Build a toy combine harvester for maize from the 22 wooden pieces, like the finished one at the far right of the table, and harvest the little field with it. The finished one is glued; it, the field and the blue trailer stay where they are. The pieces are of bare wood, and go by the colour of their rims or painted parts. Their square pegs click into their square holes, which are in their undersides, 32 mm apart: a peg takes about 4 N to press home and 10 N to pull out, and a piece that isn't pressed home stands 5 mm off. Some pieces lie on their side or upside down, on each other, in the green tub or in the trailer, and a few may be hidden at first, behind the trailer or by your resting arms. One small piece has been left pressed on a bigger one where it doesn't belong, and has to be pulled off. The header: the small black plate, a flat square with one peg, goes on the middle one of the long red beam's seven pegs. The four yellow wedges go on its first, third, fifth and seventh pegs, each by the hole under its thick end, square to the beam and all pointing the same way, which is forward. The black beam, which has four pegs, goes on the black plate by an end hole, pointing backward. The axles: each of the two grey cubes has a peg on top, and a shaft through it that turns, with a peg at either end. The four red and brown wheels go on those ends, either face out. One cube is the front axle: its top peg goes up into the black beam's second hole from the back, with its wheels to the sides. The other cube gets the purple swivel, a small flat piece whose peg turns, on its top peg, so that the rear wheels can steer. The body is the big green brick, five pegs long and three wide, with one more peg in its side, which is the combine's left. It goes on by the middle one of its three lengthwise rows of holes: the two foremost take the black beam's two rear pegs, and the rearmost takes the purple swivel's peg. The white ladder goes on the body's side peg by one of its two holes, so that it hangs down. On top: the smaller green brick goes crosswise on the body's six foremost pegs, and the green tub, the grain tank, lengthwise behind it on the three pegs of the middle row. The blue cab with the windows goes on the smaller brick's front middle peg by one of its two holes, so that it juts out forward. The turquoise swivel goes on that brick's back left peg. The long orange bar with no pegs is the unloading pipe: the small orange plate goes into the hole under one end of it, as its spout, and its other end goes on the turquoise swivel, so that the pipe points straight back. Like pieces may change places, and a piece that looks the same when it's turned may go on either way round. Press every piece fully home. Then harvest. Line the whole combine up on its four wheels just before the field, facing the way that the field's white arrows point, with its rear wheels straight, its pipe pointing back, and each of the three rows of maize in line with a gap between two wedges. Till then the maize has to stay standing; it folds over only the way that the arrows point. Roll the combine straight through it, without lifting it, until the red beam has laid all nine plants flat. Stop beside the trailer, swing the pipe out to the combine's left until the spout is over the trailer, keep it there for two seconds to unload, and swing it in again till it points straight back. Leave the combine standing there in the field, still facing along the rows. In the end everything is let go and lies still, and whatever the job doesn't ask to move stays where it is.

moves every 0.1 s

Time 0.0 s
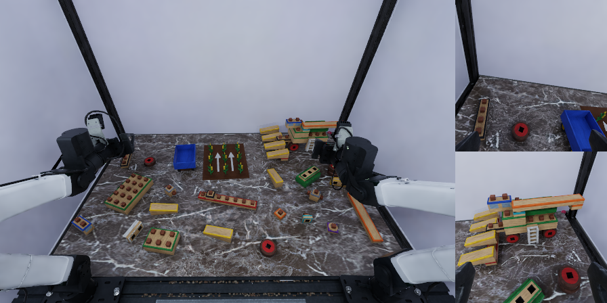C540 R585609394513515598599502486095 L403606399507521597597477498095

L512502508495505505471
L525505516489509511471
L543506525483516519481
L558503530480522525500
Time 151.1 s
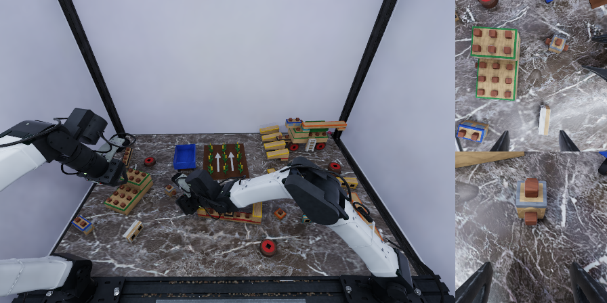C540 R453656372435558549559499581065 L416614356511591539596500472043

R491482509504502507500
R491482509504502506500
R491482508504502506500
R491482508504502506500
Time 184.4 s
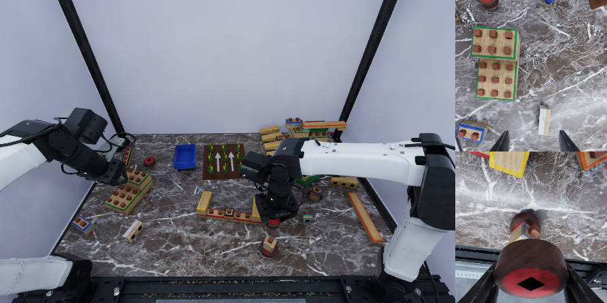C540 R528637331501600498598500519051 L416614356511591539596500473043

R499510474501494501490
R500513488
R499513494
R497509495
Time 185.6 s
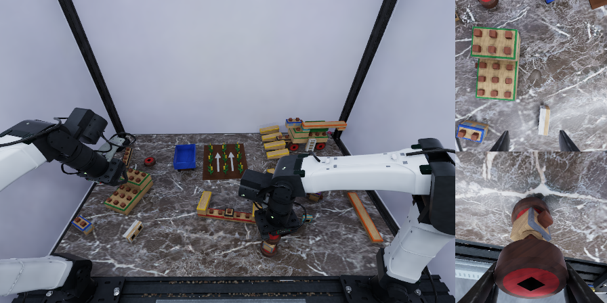C540 R527642324500600498598500522051 L416614356511591539596500473043

hold
hold
hold
hold
hold
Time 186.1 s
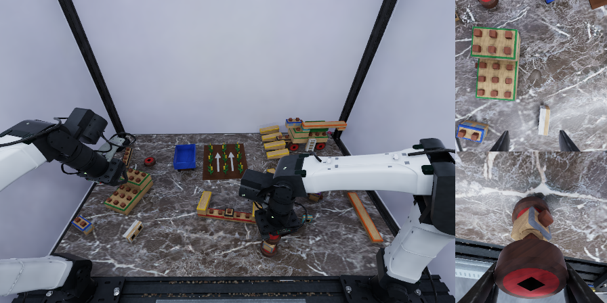C540 R527642324500600499598501522051 L416614356511591539596500473043

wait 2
R500503500
R500506500501499500490
R500508499
R500509499501498500490
R499506500
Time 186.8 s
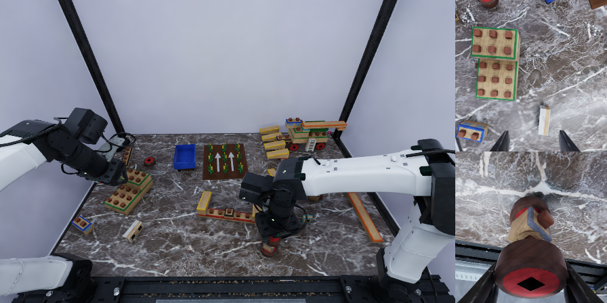C540 R528644324500600498597500523051 L416614356511591539596500473043

R499504502
R499502502
R499501502
hold
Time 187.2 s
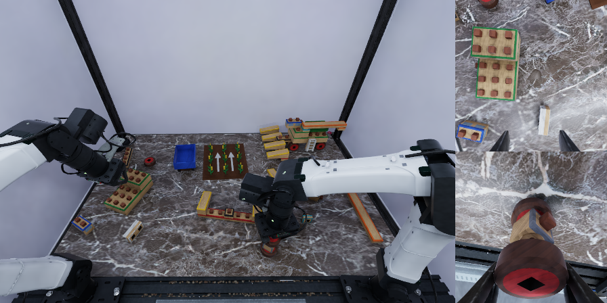C540 R527644324499600499597501523051 L416614356511591539596500473043

hold
hold
hold
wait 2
R500503500
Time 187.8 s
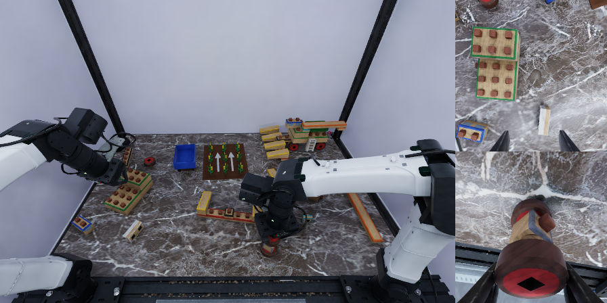C540 R527644324500600500597501523051 L416614356511591539596500473043

R500505500
R501505500
R501505500
R500503500
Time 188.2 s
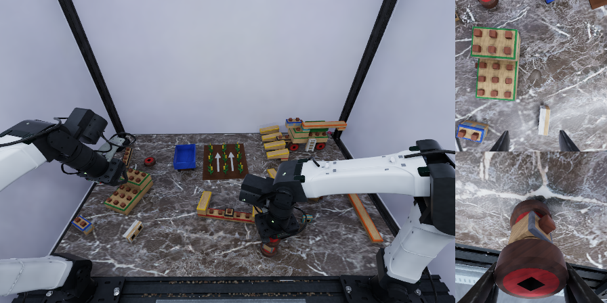C540 R527645324499600500597501523051 L416614356511591539596500473043

R500502500
hold
hold
R500502500
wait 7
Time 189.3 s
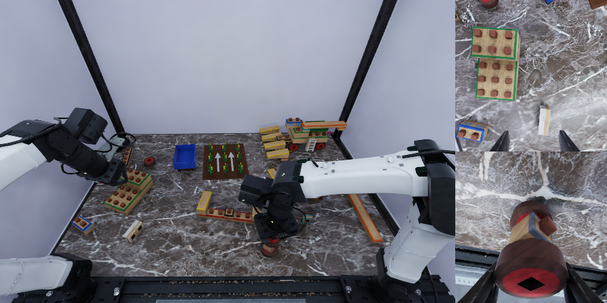C540 R527645324500600499597500524051 L416614356511591539596500473043

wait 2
R500502500
R500504500
R501503500
R501503499
hold
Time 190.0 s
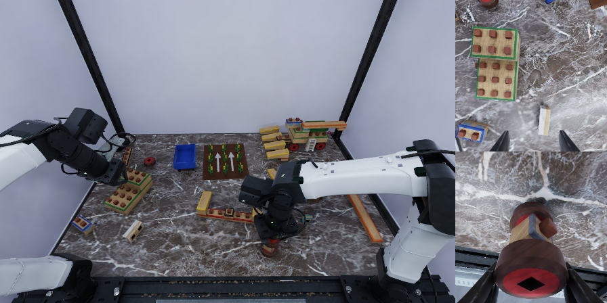C540 R527646324500600500597500524051 L416614356511591539596500473043

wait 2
R501501500
R500502500
R500503500501500500490
R500503500
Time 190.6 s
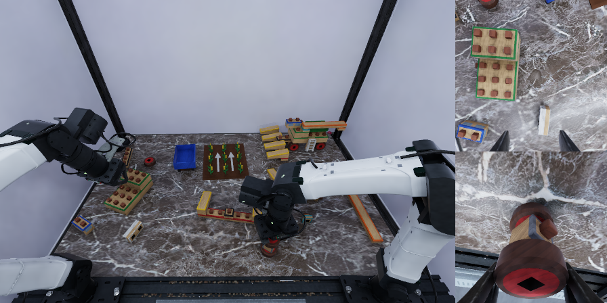C540 R527647324499600500597501524051 L416614356511591539596500473043

R503509499500500498490
R506512498499500496490
R507514497499500496490
R507513497499496496490
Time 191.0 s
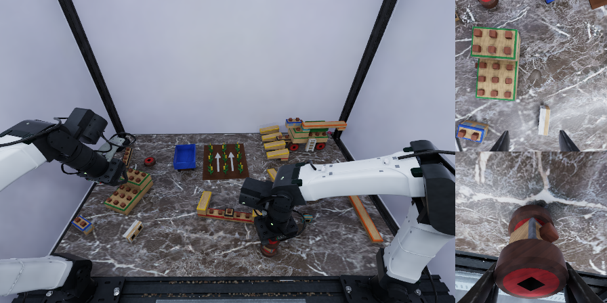C540 R527648324500600500597500524051 L416614356511591539596500473043

R506510498499493496490
R506509497499500496490
R506509496499508496490
R506509497499506496490
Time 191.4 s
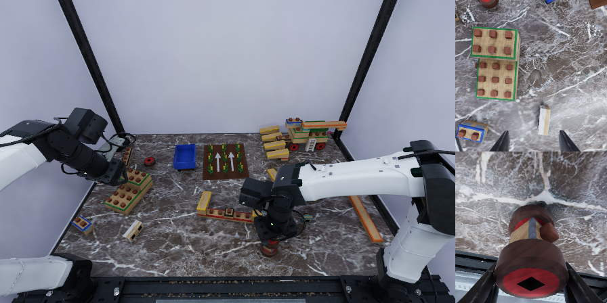C540 R527648324500600500597500525051 L416614356511591539596500473043

R506509497499501496490
R503502498500499498490
R499495500500500500490
R499495500
R499495500
R499495500
R499495500
R499495500
R498496500
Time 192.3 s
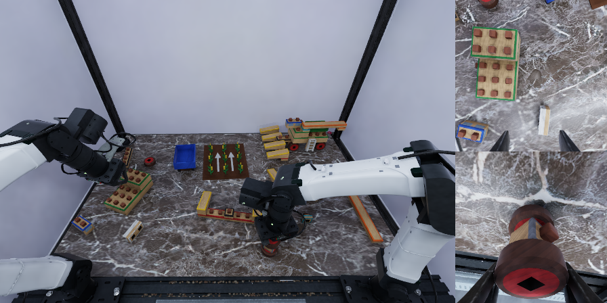C540 R528648324500600500597500524051 L416614356511591539596500473043

R497496500
R497497501
R498498500
hold
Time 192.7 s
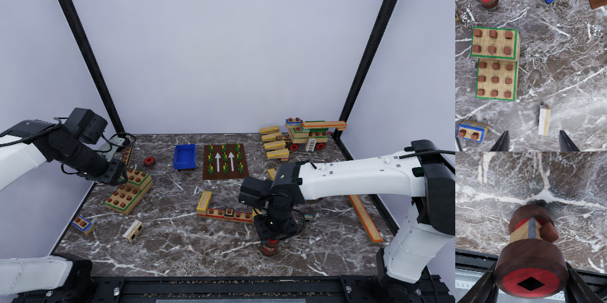C540 R527647324500600500597500524051 L416614356511591539596500473043

hold
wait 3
R500503500501500501522 L499498516501498500522
R500505500500500500522 L497497533502496500522
R500505500500500500521 L493493557503492500515
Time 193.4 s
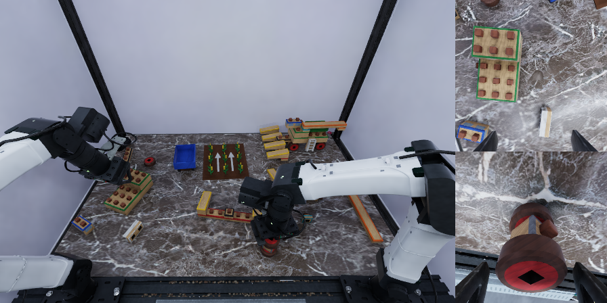C540 R527647324500600500597500524071 L415615360509593537597500475064

R500505501 L490488575506490499500
R500486501 L486486583508490499500
R500468500 L482487584508490499500
R503445504501500501500 L478492581508490499500
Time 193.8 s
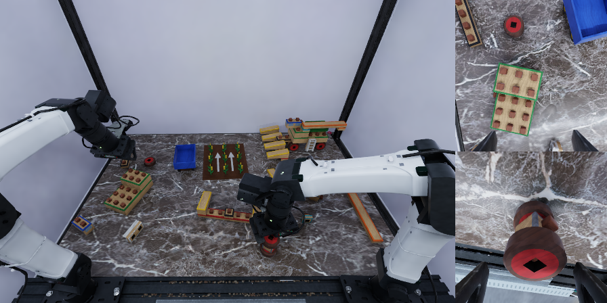C540 R525642325499600501597501524071 L410614384505592540599500487065

R508431506 L475496579507490500500
R528439521502500503500 L470502575507490500500
R545452536504499504500 L467506574507490500500
R562471548507499504500 L462511570507490500500
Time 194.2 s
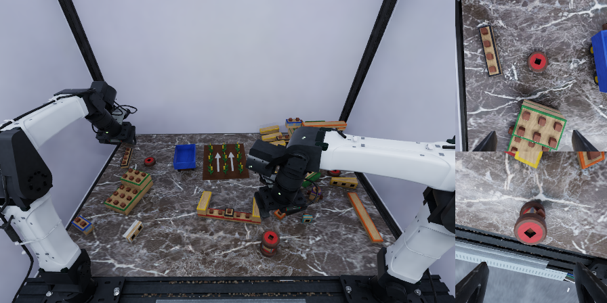C540 R527625330492600504597506522071 L402616404501591542600500497065

R565482550509497505500 L460514569507490500500
R567492543511494504500 L459521564506491501500
R566496541513492503500 L458527560506491501500
R565496537517491502500 L461539551506492501500
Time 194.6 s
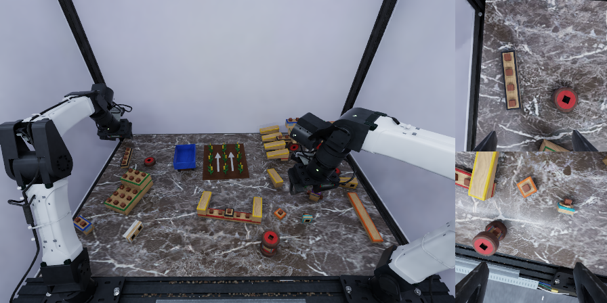C540 R553618347488598515598509519071 L388627425496590544600500509065

R564495535519491501500 L462546544506493501500
R560496528519491499500 L467546536506494501500
R556496523519492497500 L471544532507495501500
R543498517516492496500 L480534528507497501500
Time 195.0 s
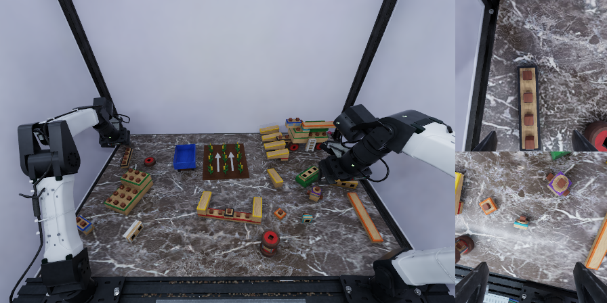C540 R571615354488595529598506520071 L379642433493589545599500515065

R532500512513492496500 L488527524506498501500
R516501510509493497500 L495516517504500501500
R507504508506494498500 L498508511503500501500
R500505507504495499500 L498500508503500501500
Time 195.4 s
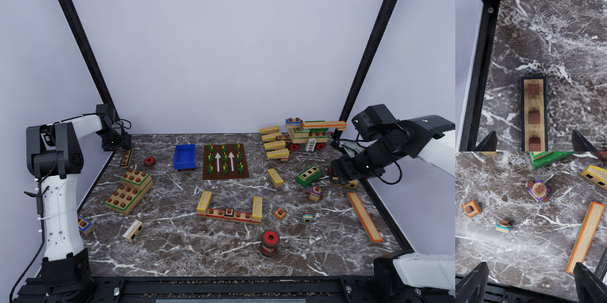C540 R580614355490592537597501525071 L376650437492588546599500516065

R499506506503497500500 L499495508504500501500
R499505506503498500500 L499496506503500501500
R499505506503498501500 L499496506
R499503505 L499497504
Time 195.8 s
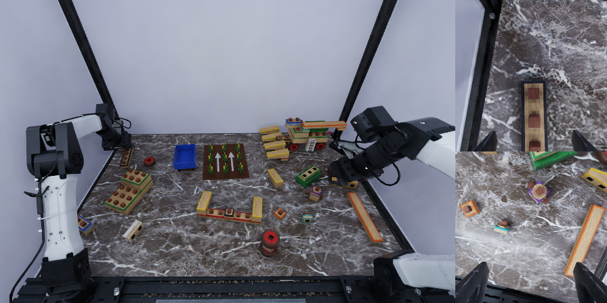C540 R580615356490592538596500527071 L376650438492587548599500516065

R499501505 L499498503
R499499503 L499498503
L500499502
hold
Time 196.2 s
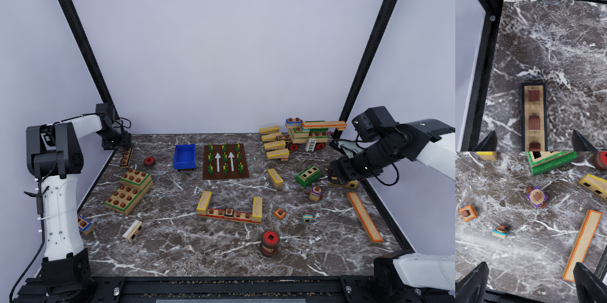C540 R580615357490591540596499527071 L376649439492587549599500516065

hold
R499501498
hold
hold
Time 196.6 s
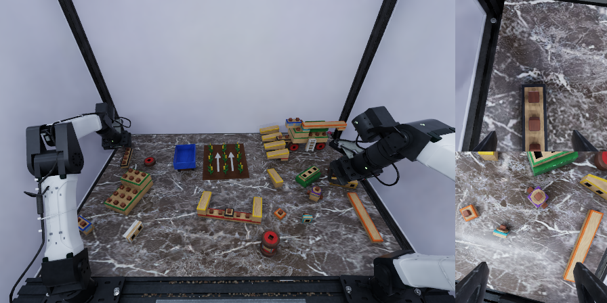C540 R580615357489591540596500527071 L376649439492587549599500516065

hold
hold
hold
L499510505
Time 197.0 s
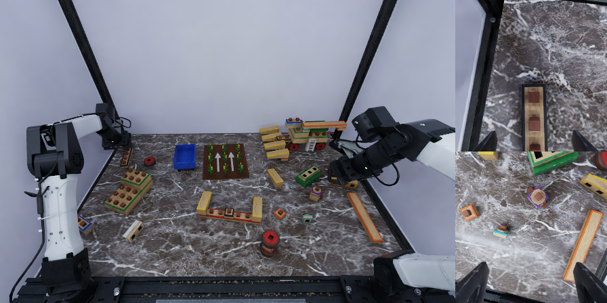C540 R580615357489591540596500527071 L376649439492587549599500516065

L499519511
L498529516
L498534517
L497527514
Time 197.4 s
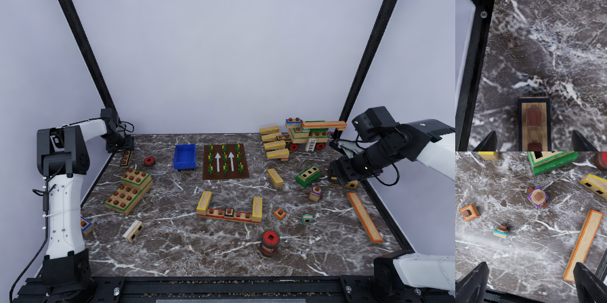C540 R580615357489591540596500527071 L375659443492588548599500516065

L497517513
L498504509
L499497507
L500498502
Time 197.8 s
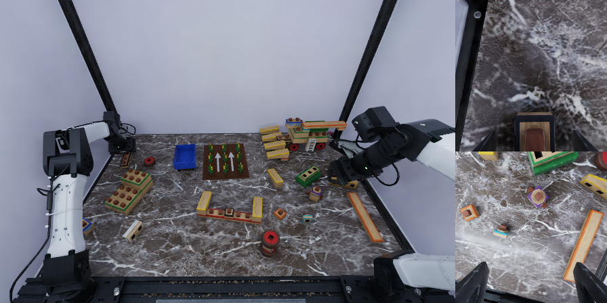C540 R580615357489591540596500527071 L375662446492587549599500517065

hold
hold
L500499500500500500460
L500499500500500500460
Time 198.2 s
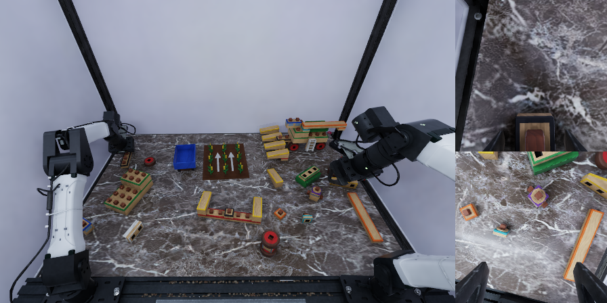C540 R580615357489591540596500527071 L375662446492587549599500517041

L500500500500500500460
L500500500500500500470
L500500500500500500470
L500500500500500500471
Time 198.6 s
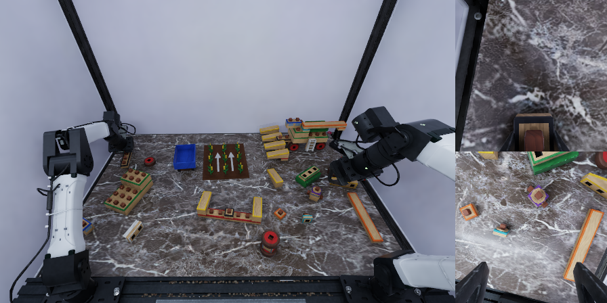C540 R580615357489591540596500527071 L375662446492587549599500517031

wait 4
L503483500
L507466500
L527452499499502499490
L547444497498503498490
L568444489496504498490
